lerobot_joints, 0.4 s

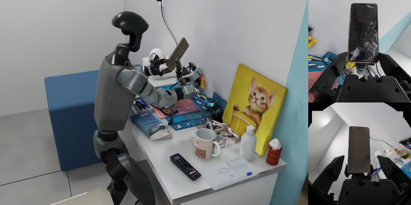R joints -68 13 -17 44 32 40 67, 328 132 228, 13 88 46, 62 29 -73, 82. L joints -25 9 58 -21 -66 76 -38, 287 172 216, 75 -54 38, -61 -33 72, 76. Camera -248 -1051 739, 30 82 -49, 94 -35 0
{"right_j1.pos": -67.7, "right_j2.pos": 13.4, "right_j3.pos": -17.3, "right_j4.pos": 43.9, "right_j5.pos": 32.0, "right_j6.pos": 40.1, "right_j7.pos": 66.8, "right_grip.pos": 100, "left_j1.pos": -24.6, "left_j2.pos": 8.5, "left_j3.pos": 57.8, "left_j4.pos": -21.0, "left_j5.pos": -65.8, "left_j6.pos": 75.9, "left_j7.pos": -38.2, "left_grip.pos": 93}

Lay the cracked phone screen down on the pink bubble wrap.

{"right_j1.pos": -68.3, "right_j2.pos": 13.7, "right_j3.pos": -16.9, "right_j4.pos": 43.7, "right_j5.pos": 32.2, "right_j6.pos": 40.2, "right_j7.pos": 67.1, "right_grip.pos": 100, "left_j1.pos": -24.5, "left_j2.pos": 7.8, "left_j3.pos": 57.6, "left_j4.pos": -21.5, "left_j5.pos": -67.2, "left_j6.pos": 75.5, "left_j7.pos": -38.3, "left_grip.pos": 65}
